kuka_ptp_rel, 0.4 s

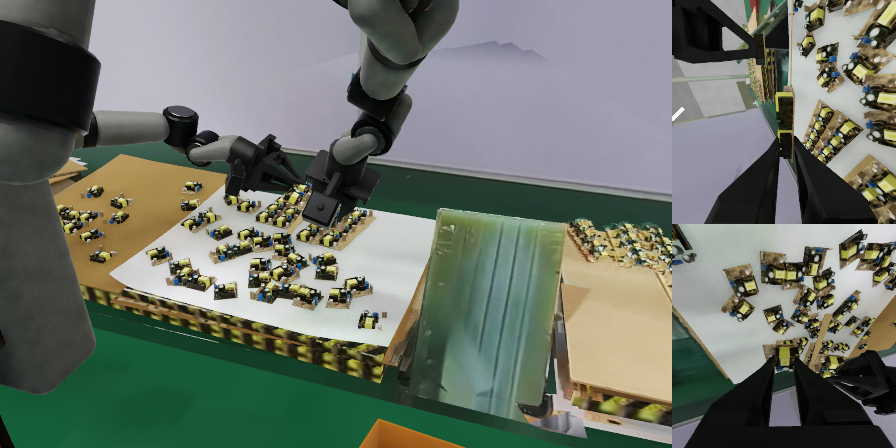R joints -60 77 -77 -106 -71 -36 -11, 367 -265 131, 27 27 -93, 1 96 28, 23. L joints -31 7 -41 -68 -72 -51 -9, 463 -165 126, 4 -91 -42, -2 42 -91, 16. Camera -343 -499 522, 83 27 -48, 31 -95 0

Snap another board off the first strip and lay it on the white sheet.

R: PTP_REL {A1 2.34, A2 -0.06, A3 0.30, A4 4.83, A5 -4.36, A6 0.88, A7 -0.25}
R: GRIP(0.0)
L: GRIP(0.0)
